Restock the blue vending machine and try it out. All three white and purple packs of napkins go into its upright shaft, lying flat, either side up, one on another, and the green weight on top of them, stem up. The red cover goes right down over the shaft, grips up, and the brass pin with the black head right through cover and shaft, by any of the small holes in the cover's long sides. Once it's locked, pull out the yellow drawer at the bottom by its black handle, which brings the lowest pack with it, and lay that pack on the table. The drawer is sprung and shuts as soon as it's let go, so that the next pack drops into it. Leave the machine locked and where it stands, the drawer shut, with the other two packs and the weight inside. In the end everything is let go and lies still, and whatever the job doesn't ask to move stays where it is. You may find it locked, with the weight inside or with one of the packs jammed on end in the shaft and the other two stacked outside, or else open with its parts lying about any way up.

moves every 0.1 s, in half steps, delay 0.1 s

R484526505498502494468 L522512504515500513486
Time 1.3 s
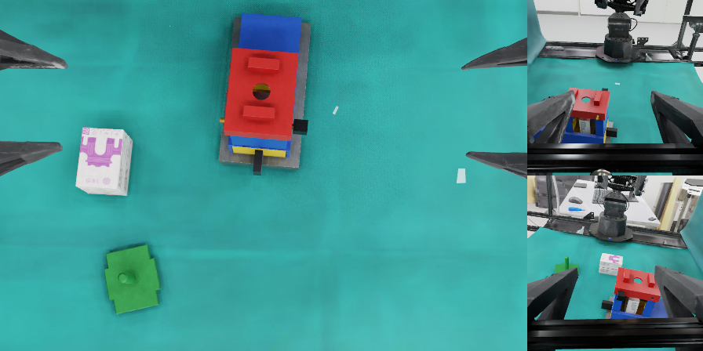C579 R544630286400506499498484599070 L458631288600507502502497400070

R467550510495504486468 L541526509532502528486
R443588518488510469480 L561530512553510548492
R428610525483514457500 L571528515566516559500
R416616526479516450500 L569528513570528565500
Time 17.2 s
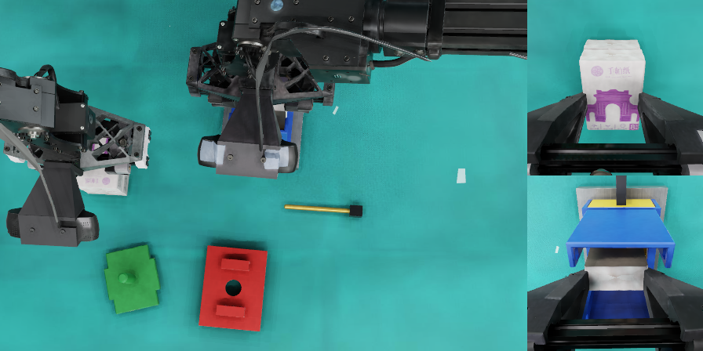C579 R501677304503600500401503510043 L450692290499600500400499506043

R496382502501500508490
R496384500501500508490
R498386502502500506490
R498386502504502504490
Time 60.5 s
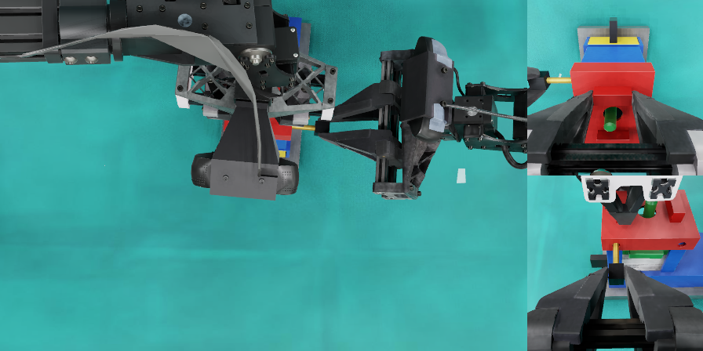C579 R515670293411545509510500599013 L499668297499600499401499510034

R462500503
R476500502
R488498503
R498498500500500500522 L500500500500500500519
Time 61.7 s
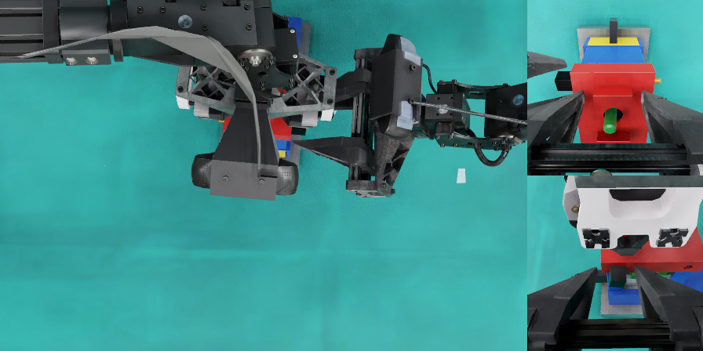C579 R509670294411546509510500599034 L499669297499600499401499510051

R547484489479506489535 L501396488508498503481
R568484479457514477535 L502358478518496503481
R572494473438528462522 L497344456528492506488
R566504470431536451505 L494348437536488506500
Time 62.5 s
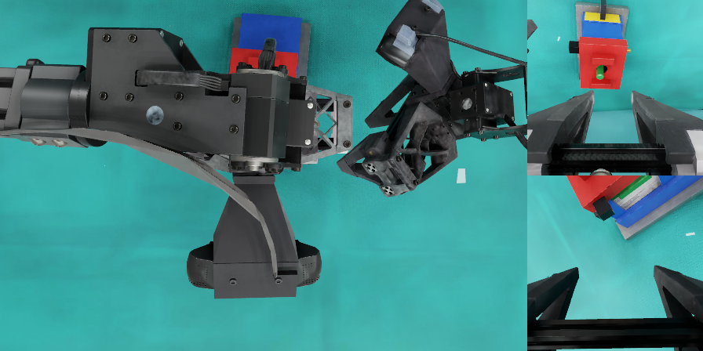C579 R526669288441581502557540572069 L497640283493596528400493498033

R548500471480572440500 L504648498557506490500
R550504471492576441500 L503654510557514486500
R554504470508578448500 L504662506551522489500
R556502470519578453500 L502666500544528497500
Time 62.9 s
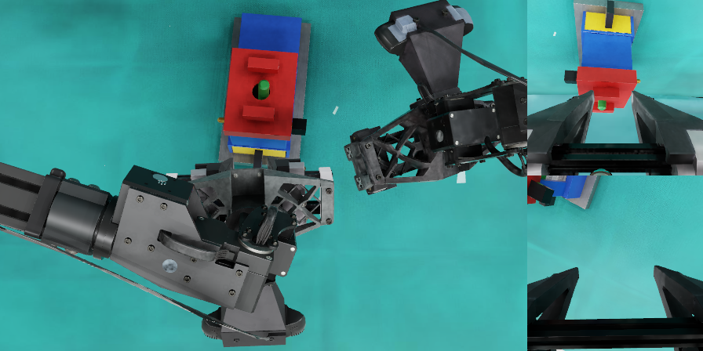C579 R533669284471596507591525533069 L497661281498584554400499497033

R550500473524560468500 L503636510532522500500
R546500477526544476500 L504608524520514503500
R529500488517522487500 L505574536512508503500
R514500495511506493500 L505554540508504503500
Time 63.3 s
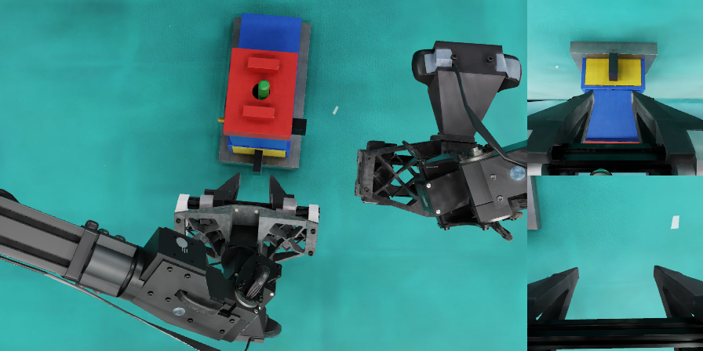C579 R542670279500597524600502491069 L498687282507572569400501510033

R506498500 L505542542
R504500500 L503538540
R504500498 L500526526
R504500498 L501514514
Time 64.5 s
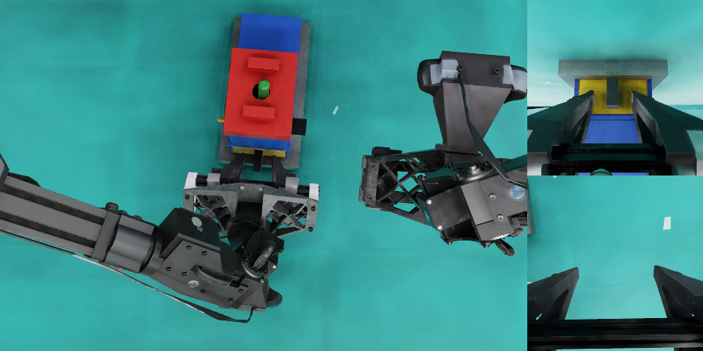C579 R544670279502596527600500490069 L498695290507570571401500510033

hold
L500500500500500500467
L500500500500500500467
L500500500500500500481
L500500500500500500491
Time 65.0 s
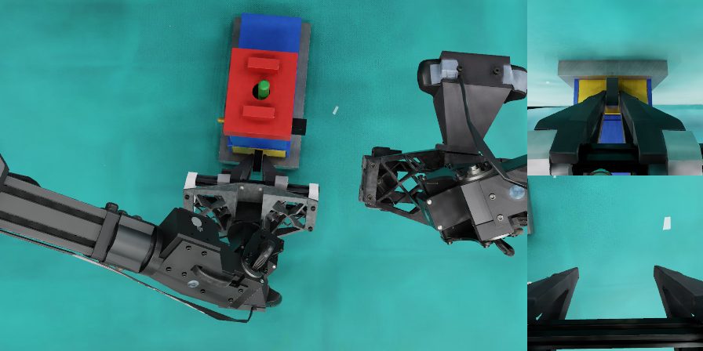C579 R544670279502596527600500490069 L498695290507570571401500510010

L500500500500500500491
L500500500500500500491
L496500470
L494500439
L492500409
L490500389
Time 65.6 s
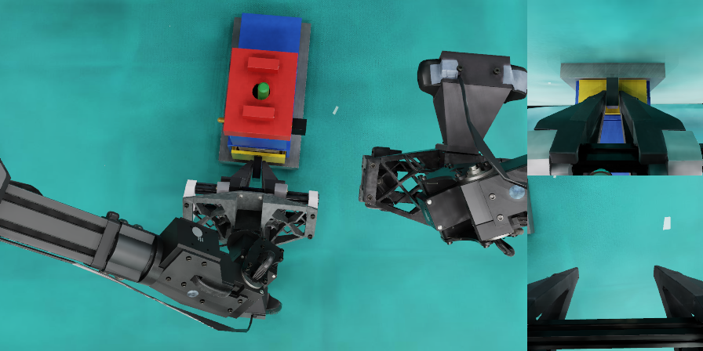C579 R544670279502596527600500490069 L498695288507570571400499510010

R464508504 L489500393
R429514507 L489500401
R379522514 L493500433
R346526521 L497500458
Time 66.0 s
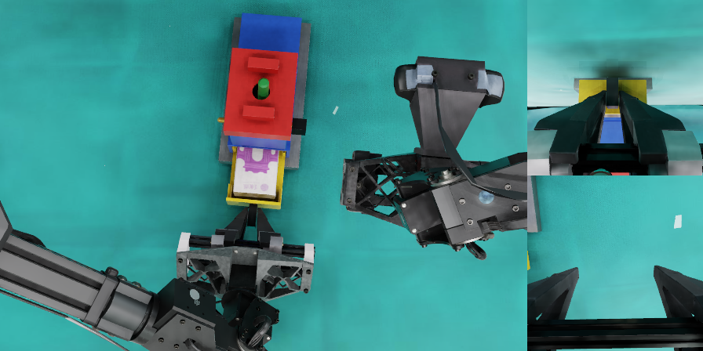C579 R537672278503596528600499491069 L496695272506569572400499510010

R330530522 L500500474
R326530522 L500500478
R354532520 L500500478
R384536518498500504500 L500500478
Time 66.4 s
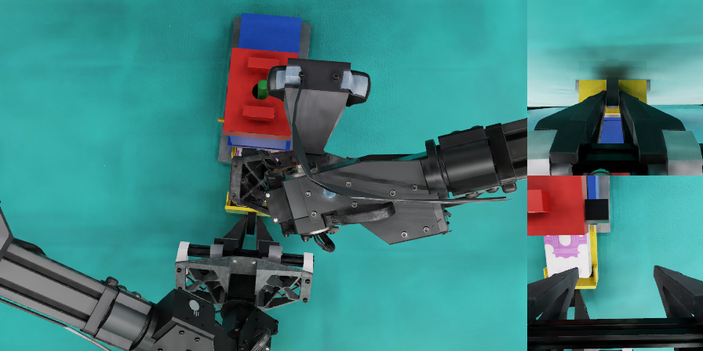C579 R509679281504596528600499490069 L496695270506569572400499509010

R431536513 L499500480
R465534510 L499500484
R484516505 L501500490
R490498505 L500500494
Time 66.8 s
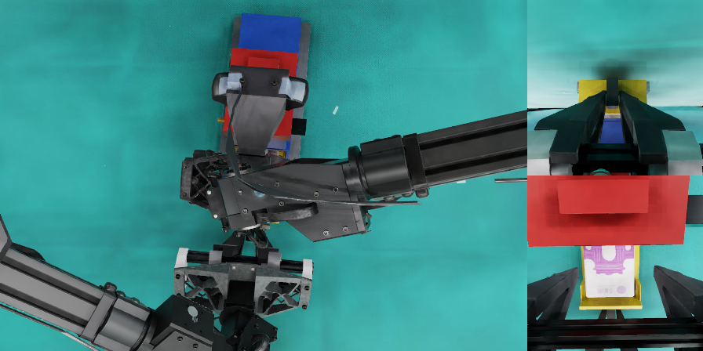C579 R499687282504596527600498491069 L496695268506570571400499510010

R494490506
R494490506
R496490506
R495490508
R496490506
R496490504
R496490502
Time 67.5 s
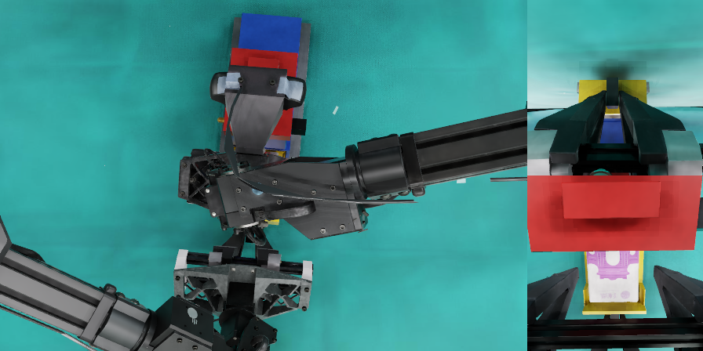C579 R498687283504596527600499491069 L496695268506570571400499510010

R496490500
R498490500
R498492500
R498492500
R498492500
R498494500
hold
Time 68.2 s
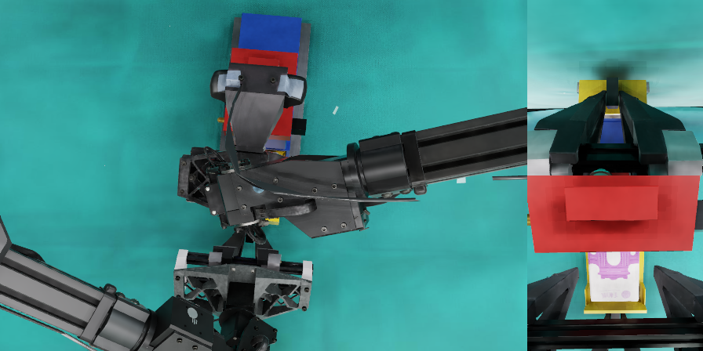C579 R498687283503596527600500490069 L496695268506570571400499510010

hold
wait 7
R500516498
R500530498
R502548498
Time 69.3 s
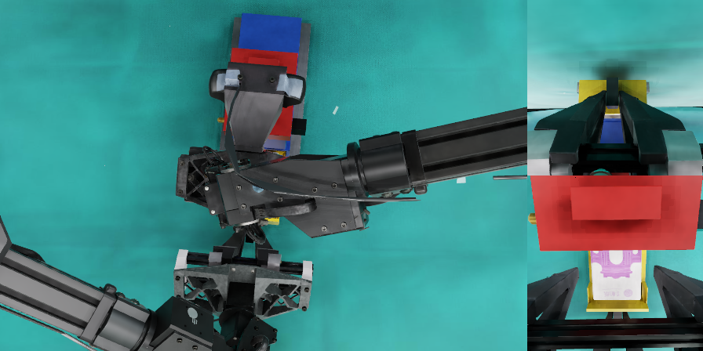C579 R497686283501596526600501491069 L496695268506570571400499510010

R508568501
R512562501502502494500
R514548501503502492500
R514534501503500492500
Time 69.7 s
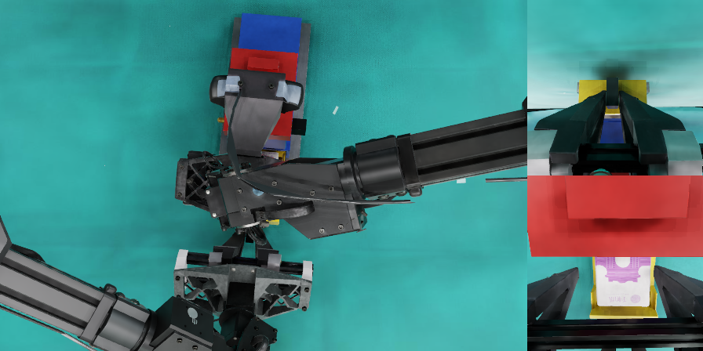C579 R496691282499597526599504491069 L496695268506570571400499510010

R514532503503500492500
R514530503503500492500
R516530501503500492500
R512524501500500494500
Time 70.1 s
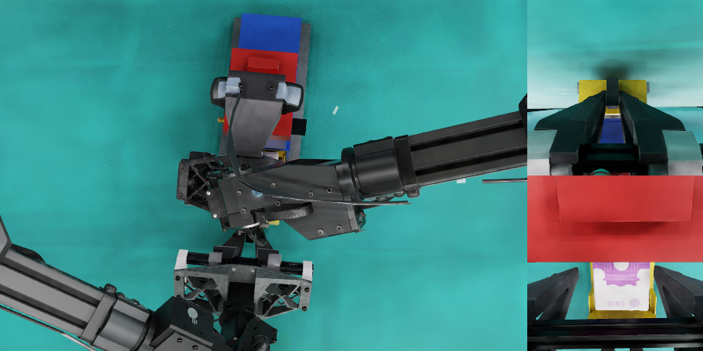C579 R497692283500596527600502491069 L496695268506570571400499510010

R506512498
R502506498
R502504498
R502502498500500500461
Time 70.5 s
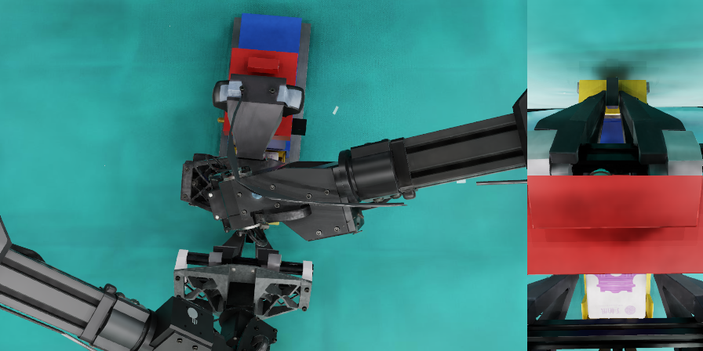C579 R497694283502596527600501491069 L496695268506570571400499510010

R500500498500500500461
R500498498500500500474
R500498498500500500488
R498498498500500500488
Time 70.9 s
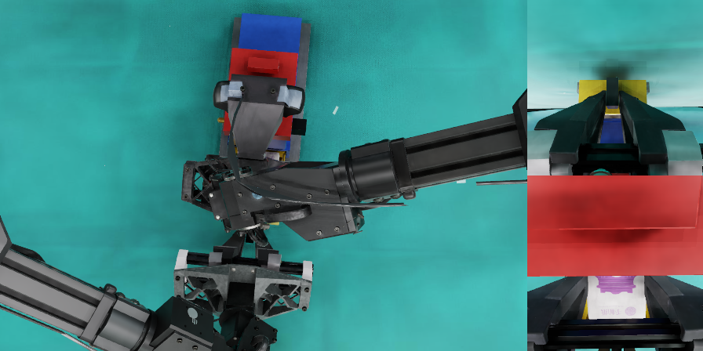C579 R498695283502596527600500491043 L496695268506570571400499510010

R498498498500500500488
R498494494
R497490488
R495470490
R494450494
R492428497
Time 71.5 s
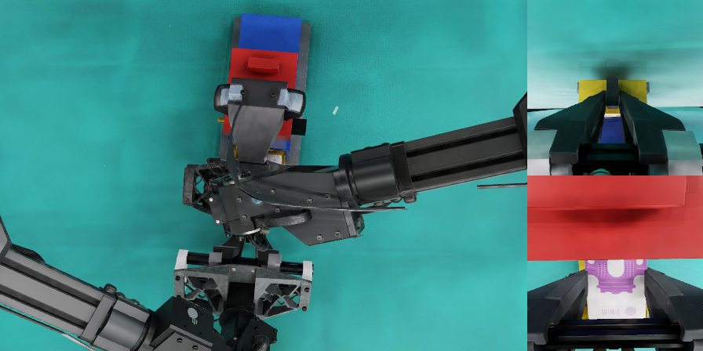C579 R498694282504596527600499490043 L496695268506570571400499510010

R492410499
R511398485499498508490
R534400468497498508490
R572412443498498506490
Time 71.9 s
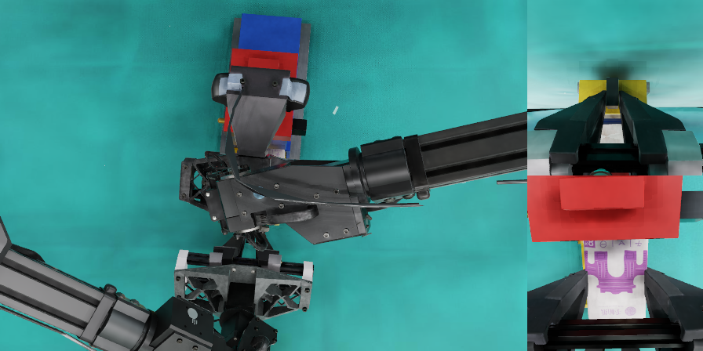C579 R500683281505596527599498490043 L496695268507570571400500510010

R605430425
R630472443
R641508468
R636550509
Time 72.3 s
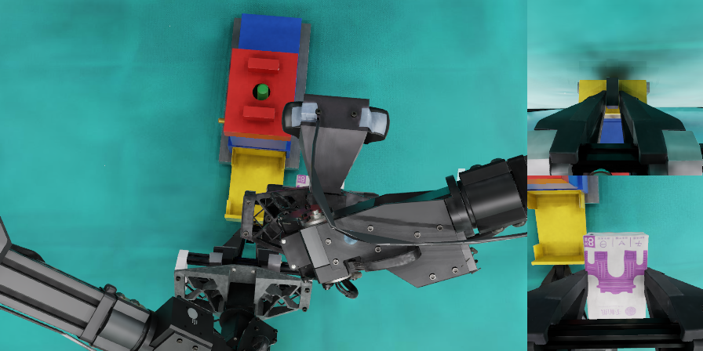C579 R518675270503596527600499490043 L496695268507570571400500510010

R626574537
R598582539
R578582535
R545566523
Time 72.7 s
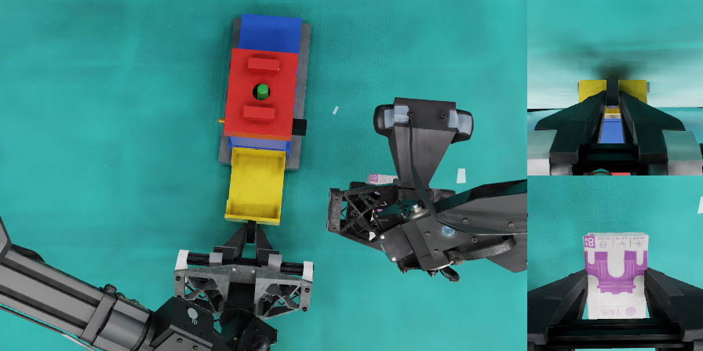C579 R538687274503596526600500491043 L496695268507570571400500510010

R521548513
R507526509
R505518510
R505512510
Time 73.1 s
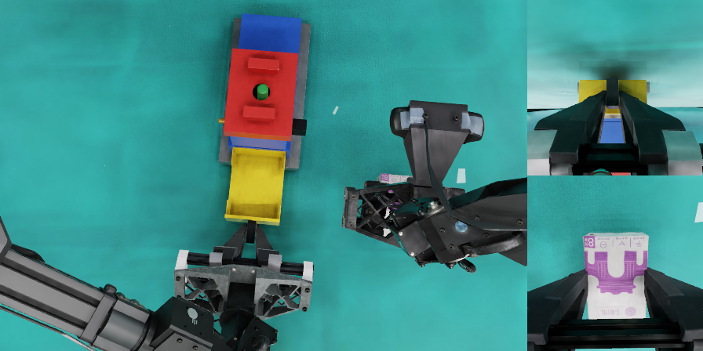C579 R542694275500597526600502491043 L496695268507570571400500510010

R505512508
R505510508
R507510509
R505506508
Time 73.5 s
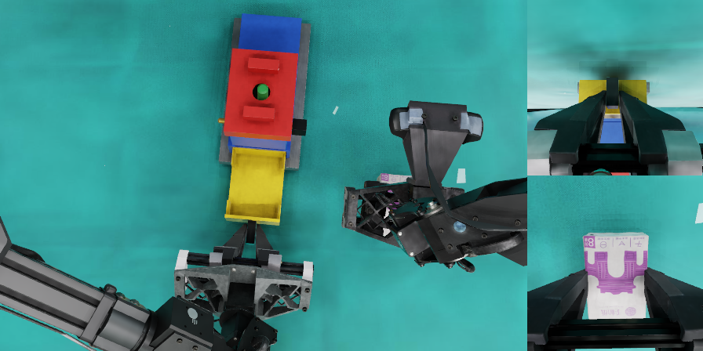C579 R542694275501597526600501492043 L496695268507570571400500510010

R502504504
hold
hold
hold
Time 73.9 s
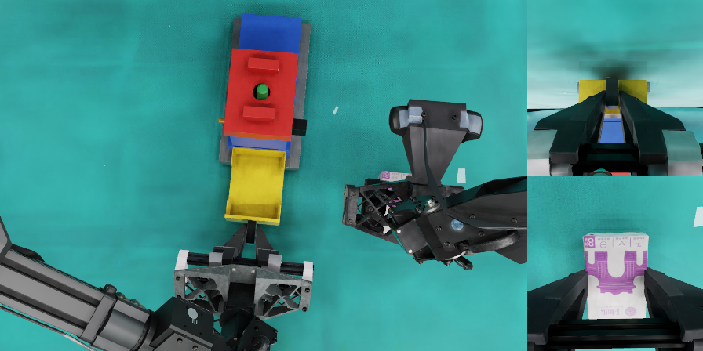C579 R542695276502596526600500491043 L496695268507570571400500510010

hold
R500514504502500502490 L502500524
R500530506 L503500550
R500530504 L507498579
R502522502 L507500603
R500510500502500500527 L508500615
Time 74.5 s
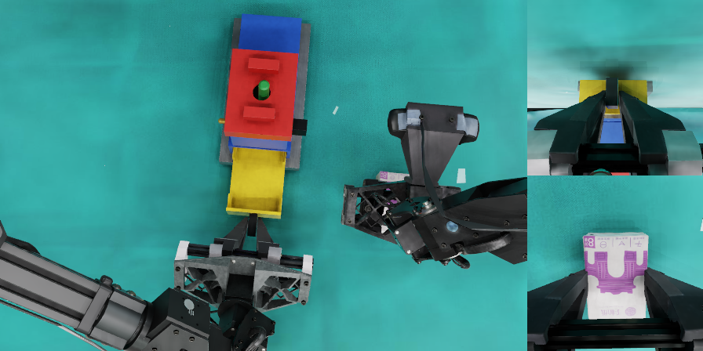C579 R542699277501596527600501491043 L497695272509570571401501512010

R500504500502500500527 L508500615
R500502500500500500519 L503500594
L503498576
L498500556502498502523
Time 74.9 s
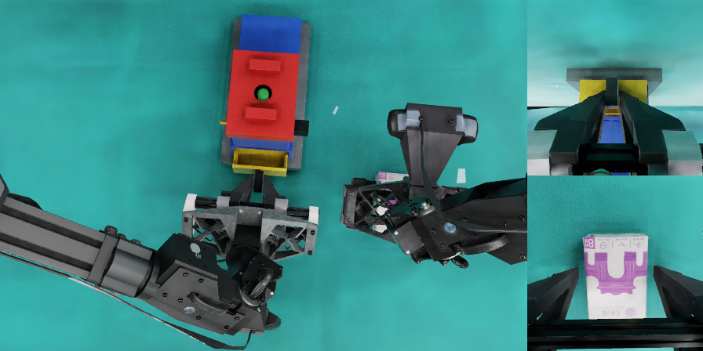C579 R542700277501596528600502490068 L499695284509570571401501511010

L497500542500498502523
L493496538502496502518
L491492541504492504500
L489492543504492504500
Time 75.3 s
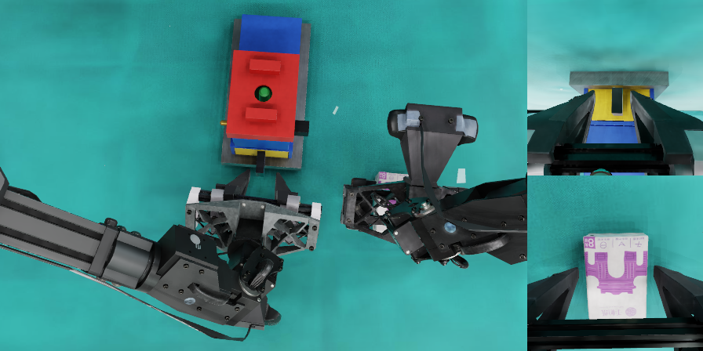C579 R542700277501596528600502490068 L500696285511572569401502514031

L491490543504490502500
L491492539504492502500
R502470500 L494490530504494500500
R500442498 L497492514
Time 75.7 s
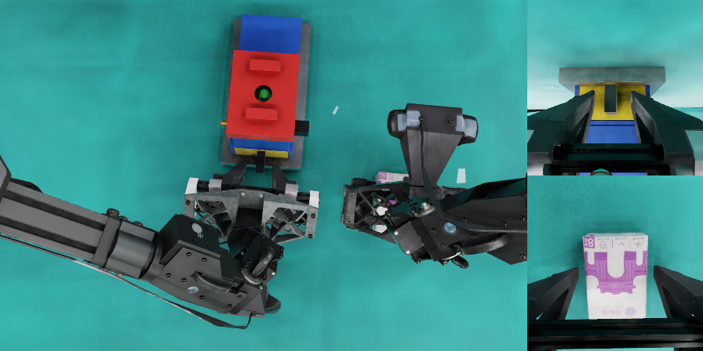C579 R542700277502596528600501490068 L499696289508571570401500511032

R510402499 L499482492
R516378495 L500474476
R522386496 L478456464
R522404494 L463442457
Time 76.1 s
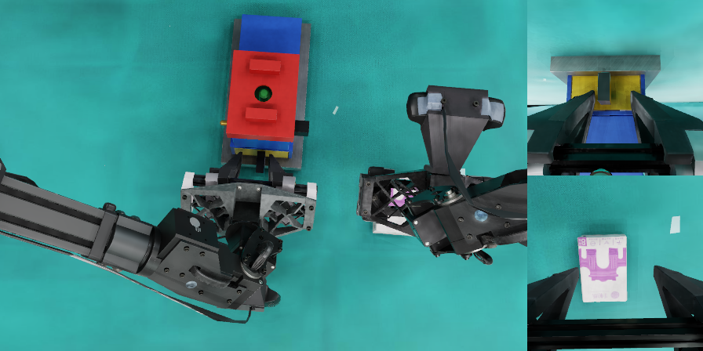C579 R547686278504596528599499490068 L497693289506570571400499509032

R509440491 L428430467
R499466490 L401430479
R493482491 L393432487
R489484491 L393436489
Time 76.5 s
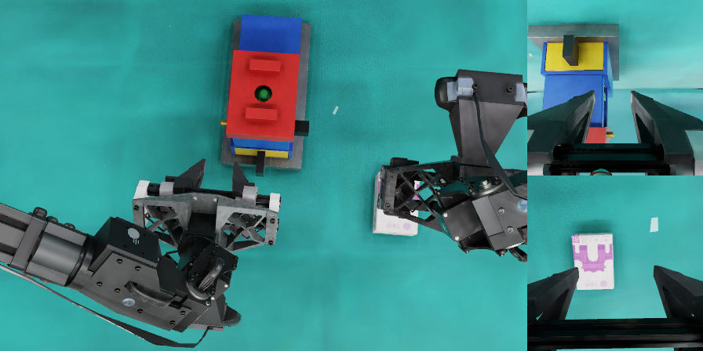C579 R550678278504596528599499489068 L485680285508570571401500511032

R489486491 L414454492
R491486491 L434468493
R492490493 L462490495
R494494496 L482500495
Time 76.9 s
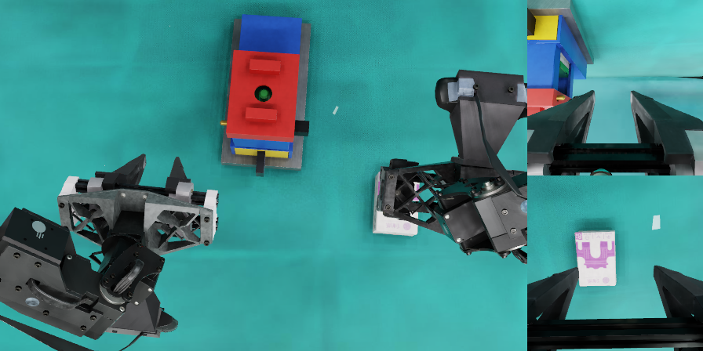C579 R549677277502596528599500490068 L471670284508570571401501511032

R496496498 L492510493
L496510494
L496510496
L498508494
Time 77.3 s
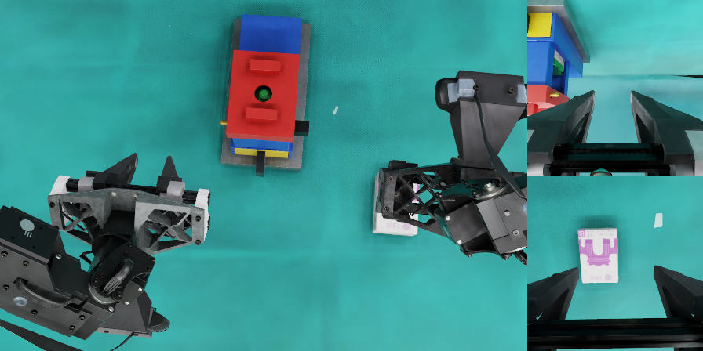C579 R549676277502596527600501490068 L470670284508570571401500511032

L498508496
L498508496
L500508500
L500506500
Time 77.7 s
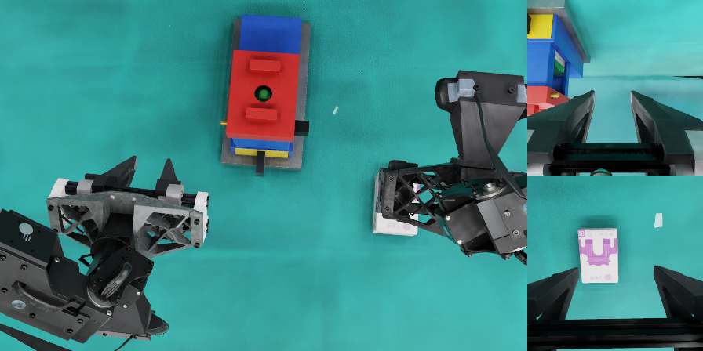C579 R549676277501596527600501490068 L470670284508570571401501511032

L500504500
hold
hold
hold
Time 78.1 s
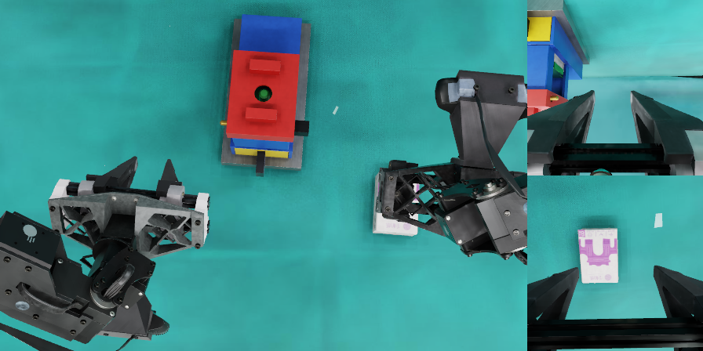C579 R549676277501596527600501490068 L470671284508570571401500511032

hold
hold
hold
hold
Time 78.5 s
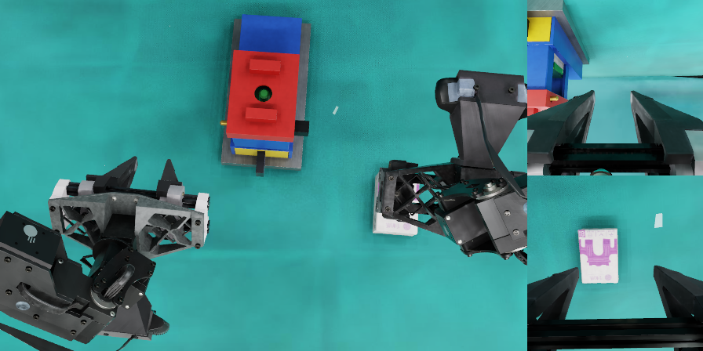C579 R549676277501596528600501490068 L470671284507570571401500511032

hold
hold
hold
hold
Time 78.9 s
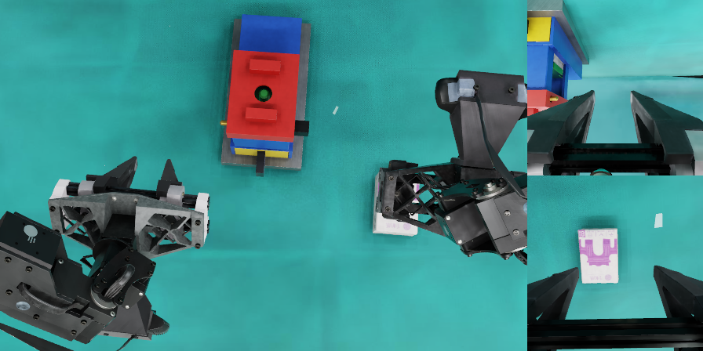C579 R549676277501596528600501490068 L470671284507570571401500511032

hold
hold
hold
hold
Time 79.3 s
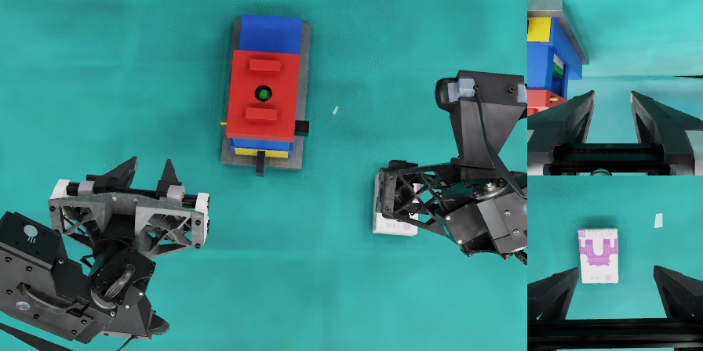C579 R549676277501596528600501490068 L470671284507570571401500511032

done
